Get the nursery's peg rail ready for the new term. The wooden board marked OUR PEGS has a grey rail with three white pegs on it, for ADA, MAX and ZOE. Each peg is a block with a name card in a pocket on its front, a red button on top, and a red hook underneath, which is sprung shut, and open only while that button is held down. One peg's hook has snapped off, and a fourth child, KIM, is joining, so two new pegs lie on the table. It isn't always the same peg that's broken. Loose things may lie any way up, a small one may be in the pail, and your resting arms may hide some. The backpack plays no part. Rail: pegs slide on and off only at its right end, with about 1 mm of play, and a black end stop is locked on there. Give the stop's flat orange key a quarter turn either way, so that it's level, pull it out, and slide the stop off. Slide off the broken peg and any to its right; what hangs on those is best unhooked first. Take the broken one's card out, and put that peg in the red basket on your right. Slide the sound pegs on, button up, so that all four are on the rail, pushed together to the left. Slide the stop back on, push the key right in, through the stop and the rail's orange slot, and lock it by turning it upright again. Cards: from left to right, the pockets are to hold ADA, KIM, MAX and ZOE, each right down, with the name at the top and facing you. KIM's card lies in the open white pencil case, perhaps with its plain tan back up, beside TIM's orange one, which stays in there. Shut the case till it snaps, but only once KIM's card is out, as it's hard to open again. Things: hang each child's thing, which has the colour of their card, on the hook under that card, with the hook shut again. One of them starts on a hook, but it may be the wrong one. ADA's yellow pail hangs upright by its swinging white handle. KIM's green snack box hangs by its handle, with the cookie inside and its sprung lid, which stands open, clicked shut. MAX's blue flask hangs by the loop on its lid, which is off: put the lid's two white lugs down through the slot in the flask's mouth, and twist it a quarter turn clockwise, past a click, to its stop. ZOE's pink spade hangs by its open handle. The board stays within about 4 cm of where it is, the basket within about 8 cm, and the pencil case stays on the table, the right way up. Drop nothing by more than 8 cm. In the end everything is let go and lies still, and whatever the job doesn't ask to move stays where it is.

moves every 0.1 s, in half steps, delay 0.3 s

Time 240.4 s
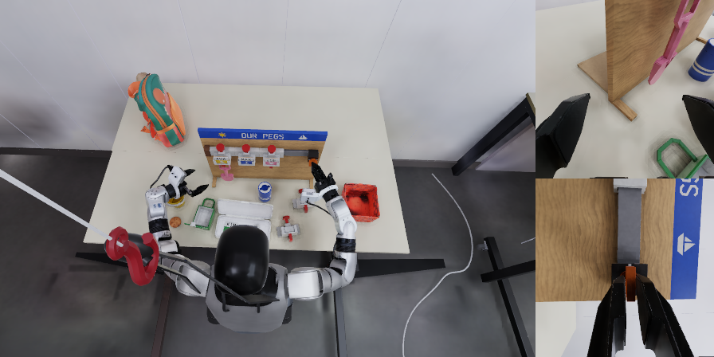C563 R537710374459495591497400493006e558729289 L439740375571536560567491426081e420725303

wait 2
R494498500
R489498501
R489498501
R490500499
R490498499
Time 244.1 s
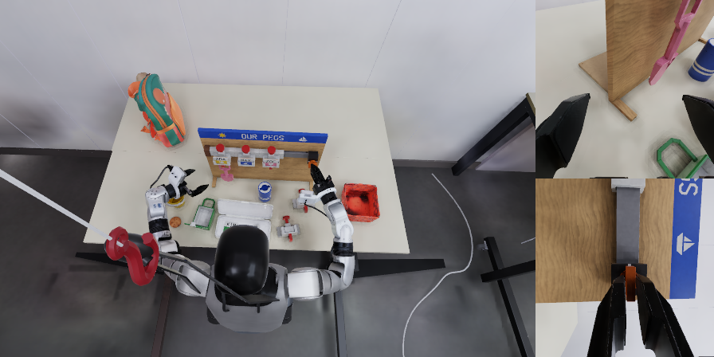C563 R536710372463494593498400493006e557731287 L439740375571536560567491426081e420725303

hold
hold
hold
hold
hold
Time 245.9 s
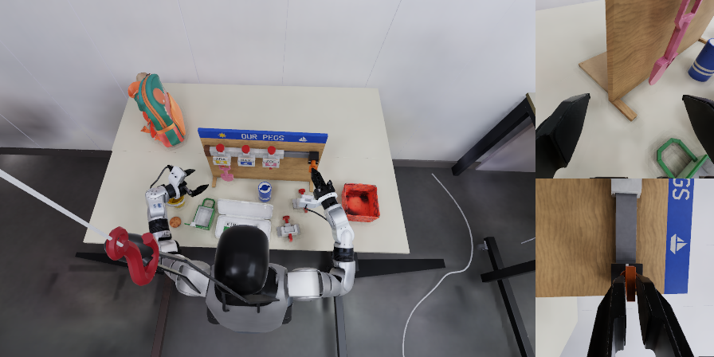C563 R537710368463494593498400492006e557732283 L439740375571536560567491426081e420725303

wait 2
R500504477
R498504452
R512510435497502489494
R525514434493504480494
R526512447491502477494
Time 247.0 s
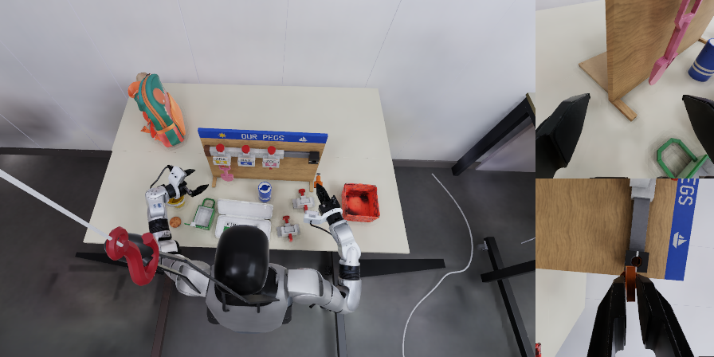C563 R541715355465503594488401499006e559730269 L439740375571536560567491426081e420725303

R543526453487506468494
R539524460488506472494
R540524463489506470494
R550530459486506466494
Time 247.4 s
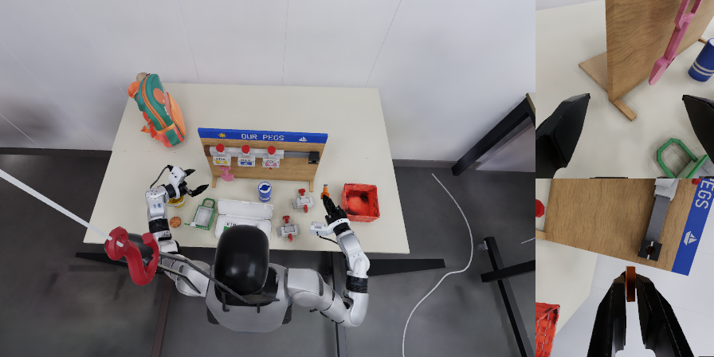C563 R548720345471518594470405509006e560725259 L439740375571536560567491426081e420725303

R541526467488506474494
R549528471487508472494
R553532468486510467494
R568546461479512460494
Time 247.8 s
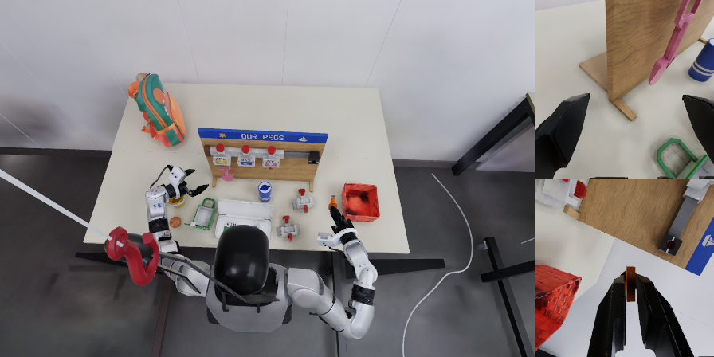C563 R554725339477529593455412516006e560721253 L439740375571536560567491426081e420725303

R569544462479512460494
R572546460477512459494
R572546459477512459494
R574546459477512459494
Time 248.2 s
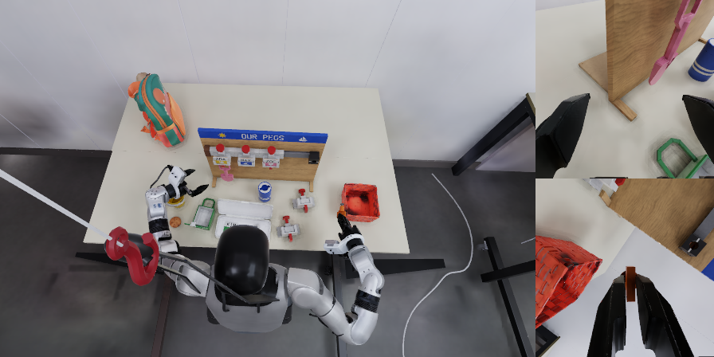C563 R561729334486538591441422524006e559718250 L439740375571536560567491426081e420725303

R574546459477512459494
R576546461477514459494
R575546465478514457494
R578546470478514457494
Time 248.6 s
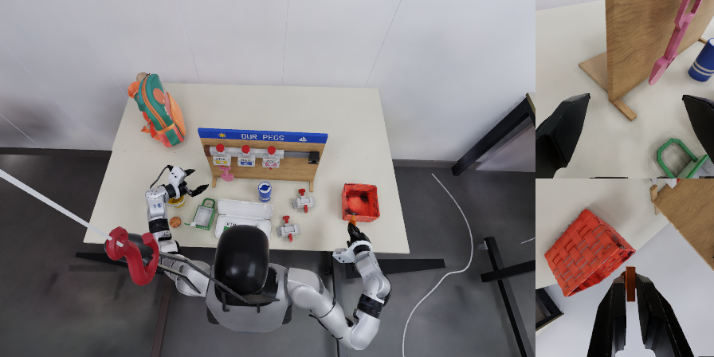C563 R573737328503551586425444536006e559716247 L439740375571536560567491426081e420725303

R577548474475514459494
R575548480475514459494
R576546486476512457494
R573546490477512459494
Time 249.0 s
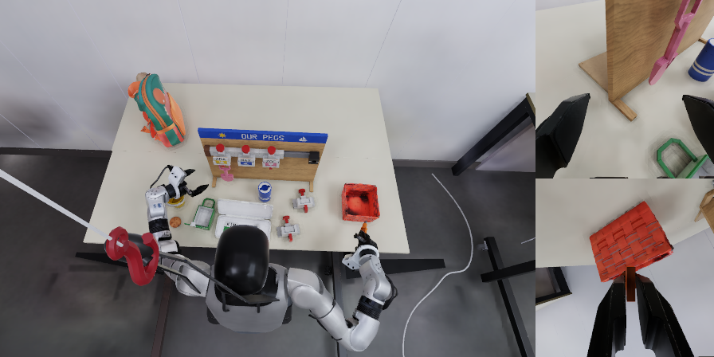C563 R582743325519557580418464544006e558716247 L439740375571536560567491426081e420725303

R564544491480510466494
R554540491482510473494e517484515
R540528489486508480494e516474508
R528528488491506487494
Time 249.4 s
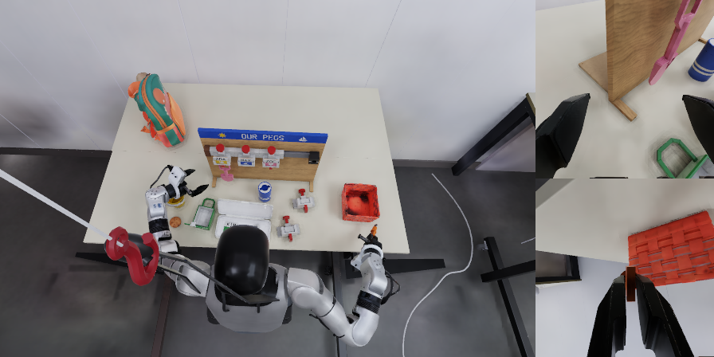C563 R593750325535559573415488551006e560717250 L439740375571536560567491426081e420725303

R515528489495506495494
R513528489495504497494
R514524487495504495494e508482502
R516524486495504495494e510476502
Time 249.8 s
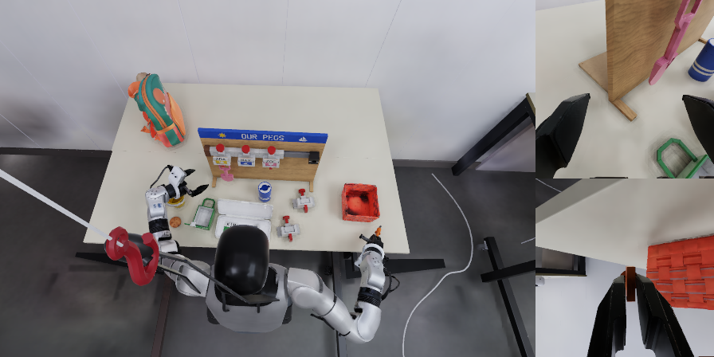C563 R597755325542559568416498554006e562715252 L439740375571536560567491426081e420725303

R511524488
R511524488
R511518488
R513512489e507484504
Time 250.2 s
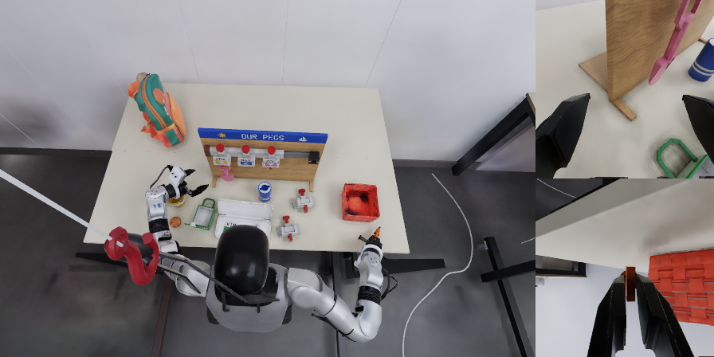C563 R597758325543559568416499554006e563714253 L439740375571536560567491426081e420725303

R514508487495502495494e508482502
R511506488
R512506486
R512504486
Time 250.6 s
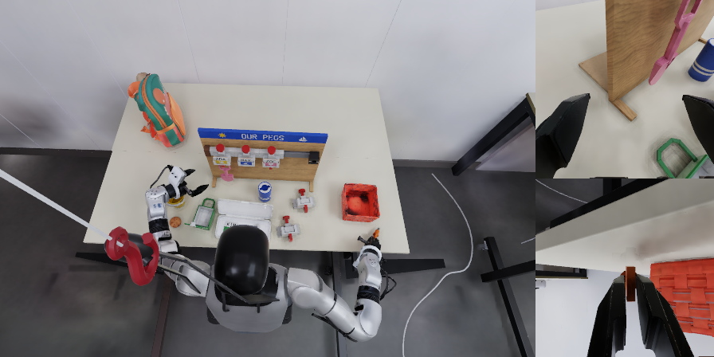C563 R597760325543559568415500553006e563714253 L439740375571536560567491426081e420725303

R511502490
R508500494
R505498497
hold
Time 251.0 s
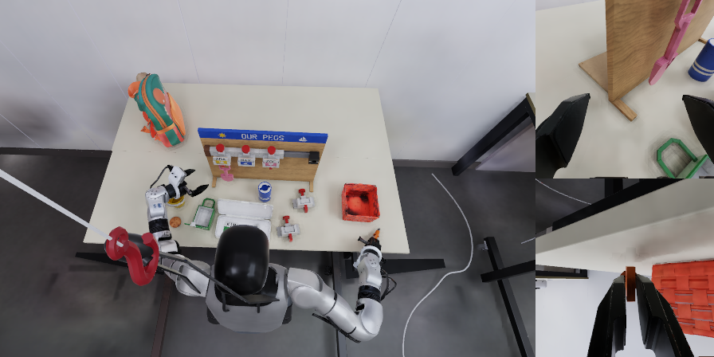C563 R598761324544559567416500555006e564713253 L439740375571536560567491426081e420725303

hold
hold
hold
R500504502
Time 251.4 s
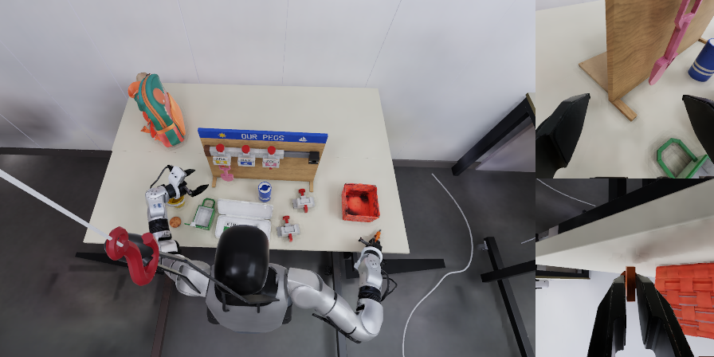C563 R599761323545560567417501555006e564712253 L439740375572536560567491426081e420725303

R500508502
R500514500
R499520498e508490510
R499520498e510486511
R497520497
R497518495500502506514
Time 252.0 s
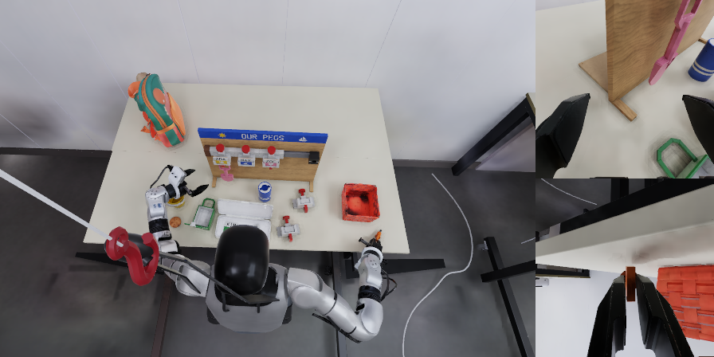C563 R599762324546559566416503555006e564712254 L439740375572536560567491426081e420725303

R497512497501500504514
R495510495499500504511
R497508497
R497508497
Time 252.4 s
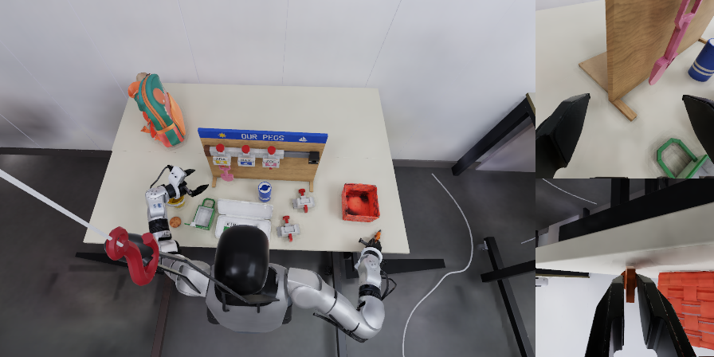C563 R600763323545559567416503555018e565711255 L439740375572536560567491426081e420725303

R495506497
R497506497
R496502499
R498502501
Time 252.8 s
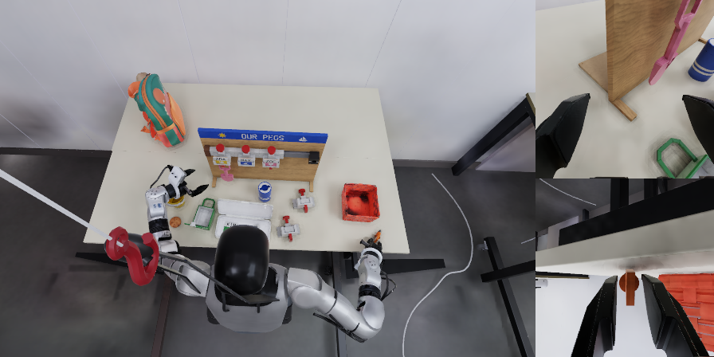C563 R599764323545559567416502554019e565711254 L439740375572536560567491426081e420725303

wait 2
R483480479
R467460459501502502500
R450432477513502516540
R440412518529500526540e489450468
R438412542533500533526
R437422546534500536507
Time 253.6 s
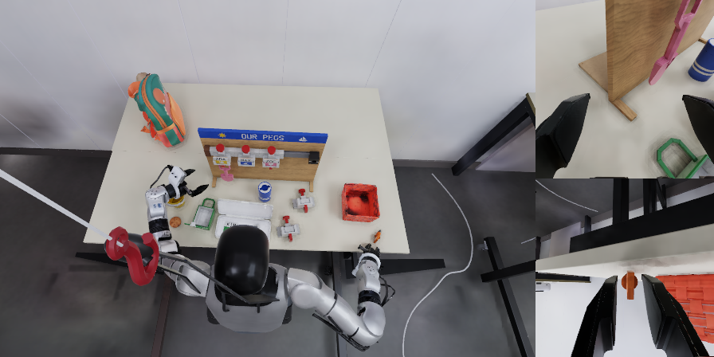C563 R595762317544562565417501555026e564707250 L439740375572536560567491426081e420725303

R437424554534500537500
R438432548531502539500
R440438549529502538500
R440440549529502538500
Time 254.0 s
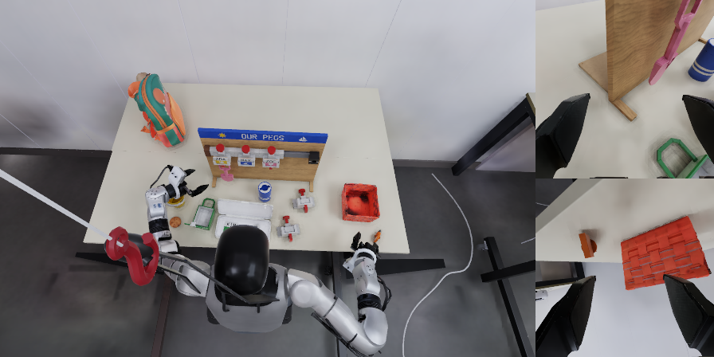C563 R583746324531555577420472553058e562701247 L439740375572536560567491426081e420725303

R442444551529502538500
R444446552529504538500
R444450552529504538500
R440456551527502540500
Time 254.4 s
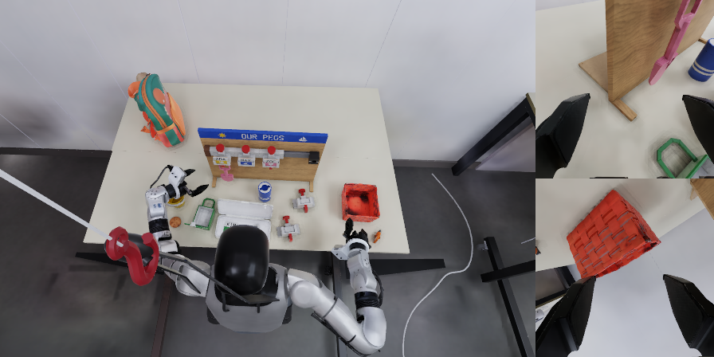C563 R573736333520547586430446546058e563704248 L439740375572536560567491426081e420725303

R442458549525502539500
R442460549525502539500
R442462549524502537500
R444466550522502536500
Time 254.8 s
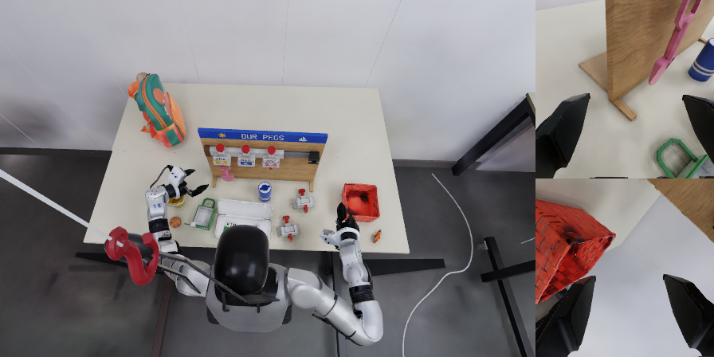C563 R564727342513535593443426536058e564709252 L439740375572536560567491426081e420725303

R463482532514502526500
R463486534514502526500
R456482543518500527500
R461476540517500521500
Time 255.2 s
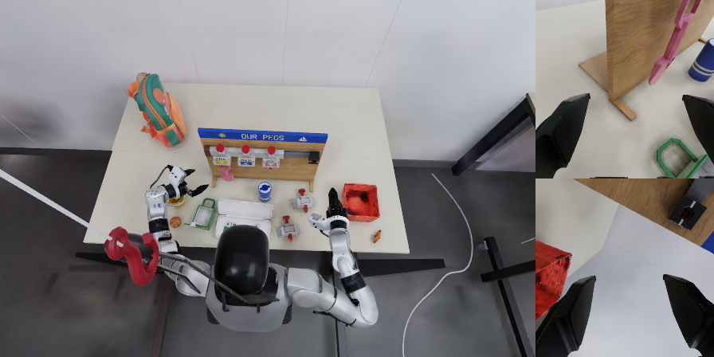C563 R554718352507520598464409521058e565718263 L439740375572536560567491426081e420725303

R465488539514502520500
R467488541514502520500e469546558
R464482543517502521500
R479492526510502509500
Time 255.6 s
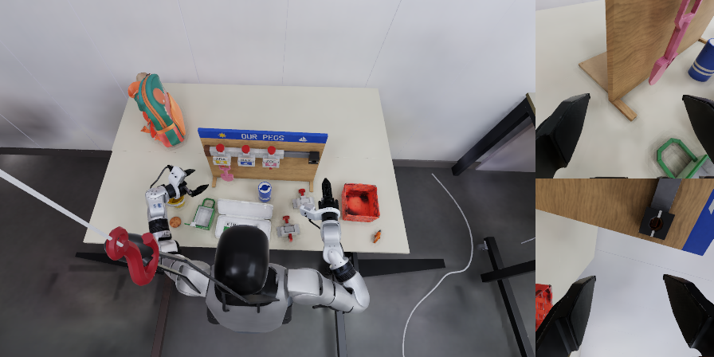C563 R547715359505512599479403512058e562726273 L439740375572536560567491426081e420725303

R482492522509500506500
R480488522509500506500
R478484523512500509500
R481486520511500507500
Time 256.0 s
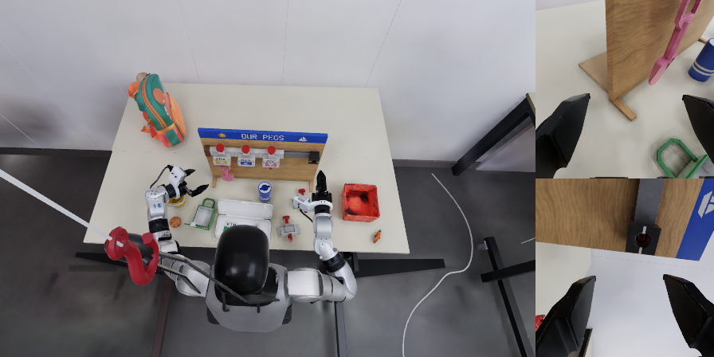C563 R543714365505505600489401506058e558732281 L439740375572536560567491426081e420725303

R483488516509500504500
R486486515509500504500
R486484513509500504500
R484484513509500504500
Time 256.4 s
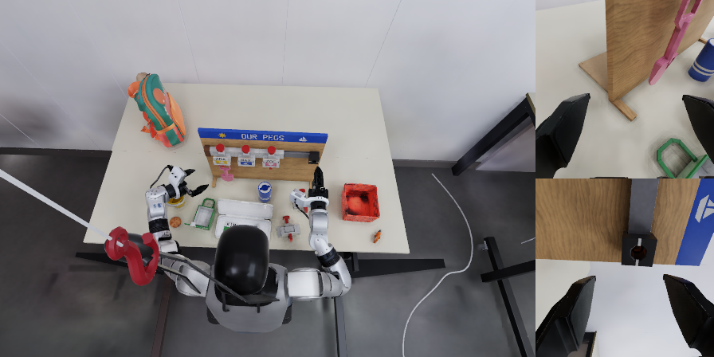C563 R541712368505501600496400501058e555734285 L439740375572536560567491426081e420725303

R484484513510498502500
R487486509508498500500
R491488504
R489488501
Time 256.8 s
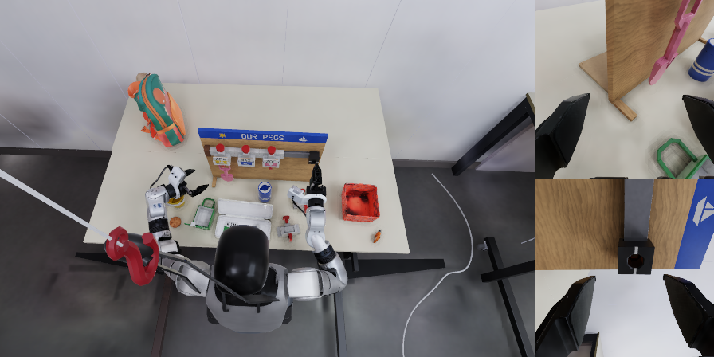C563 R539712370506499600500400499058e553735287 L439740375572536560567491426081e420725303

R489486501
R489488501
R489488501
R492490500
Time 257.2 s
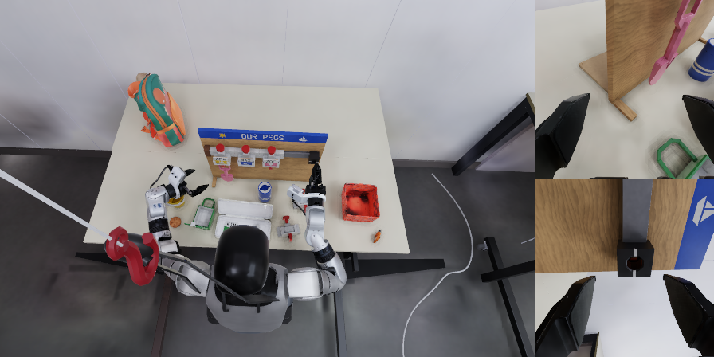C563 R540712371506498600500400498058e552735287 L439740375572536560567491426081e420725303

R494492499
R496494499
R498496500
hold
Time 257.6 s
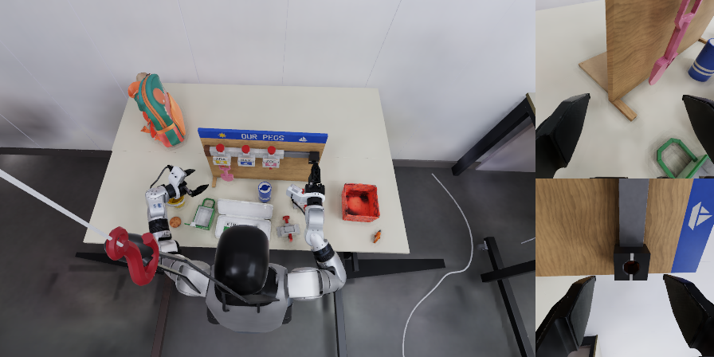C563 R538711371505497600499400497058e552735288 L439740375572536560567491426081e420725303

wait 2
R502498515
R505498530
R507504537
R509510531
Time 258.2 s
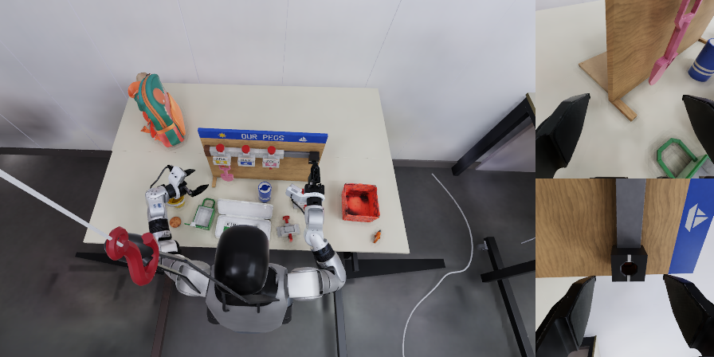C563 R538710371505495600499400495058e552735289 L439740375572536560567491426081e420725303

R506508524
R505506522
R505506520
R503506519
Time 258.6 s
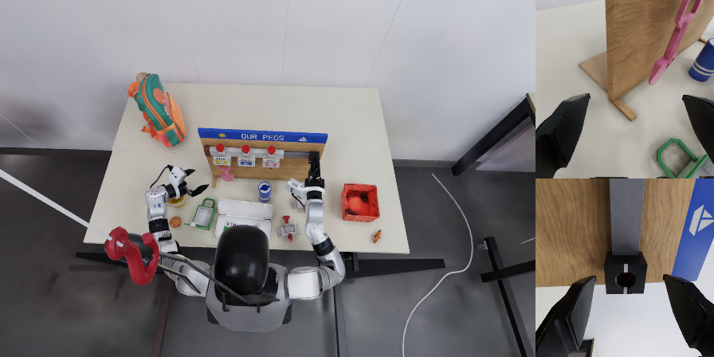C563 R538709377505495600498400495058e552733293 L439740375572536560567491426081e420725303

R503506519
R501506519
R501506513
R500506506
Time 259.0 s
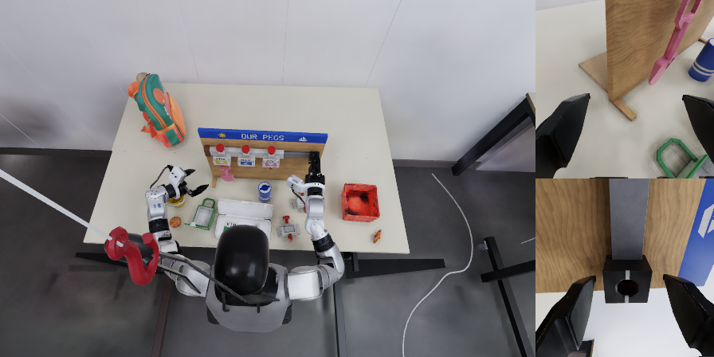C563 R539709380505495600498400495058e551733295 L439740375572536560567491426081e420725303

R501504502498500501460
R501504502498500501460
R500504502498500501460
R501500502498500501464
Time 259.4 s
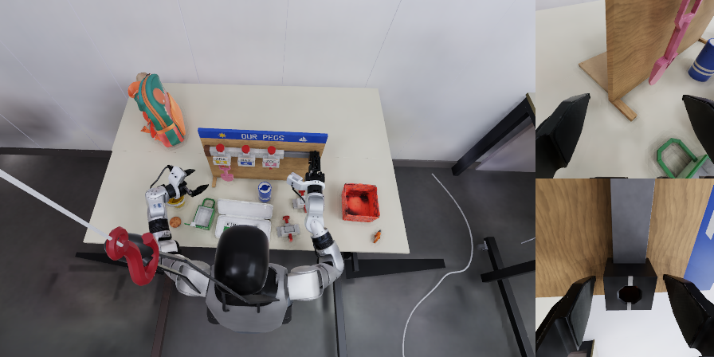C563 R539709381505495600498400495052e551732296 L439740375572536560567491426081e420725303

R501502502498500501465
R502502500498500501465
hold
hold
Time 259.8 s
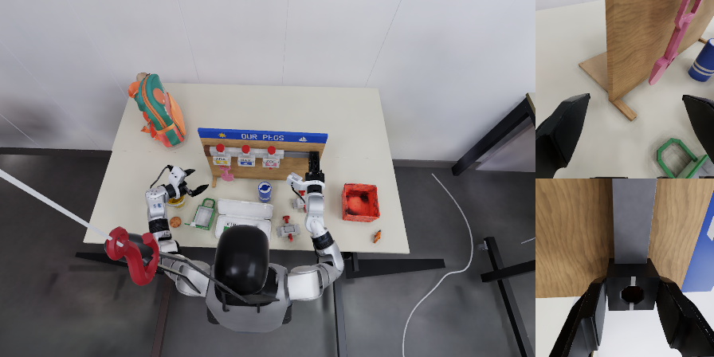C563 R539710381505496600499400496036e551732296 L439740375572536560567491426081e420725303

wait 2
R504500501
R506500501
R508498500496502499490
R512498501
R518498501496502501490
R523498500
R527498501
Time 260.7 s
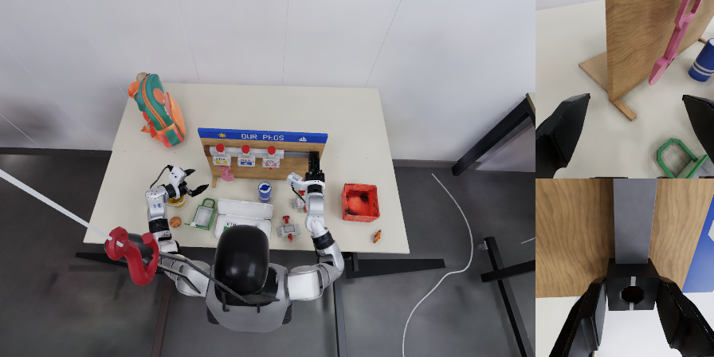C563 R539710381504498600498400498036e551732296 L439740375572536560567491426081e420725303

R529498499
R525500500498502500490
R527500499
R525500500
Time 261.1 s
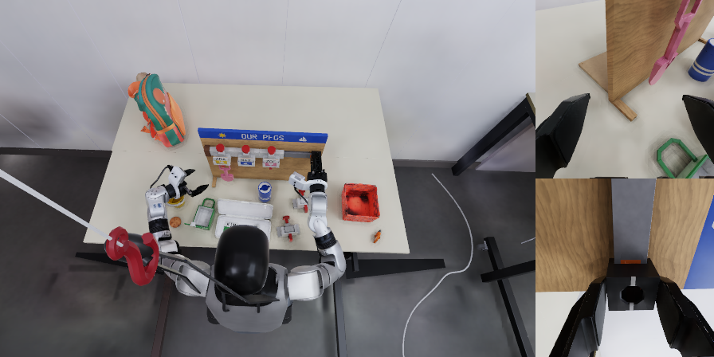C563 R541710381503499600499400499036e553731295 L439740375572536560567491426081e420725303

R527500499
R525498500
R527500499498504500490
R527498501
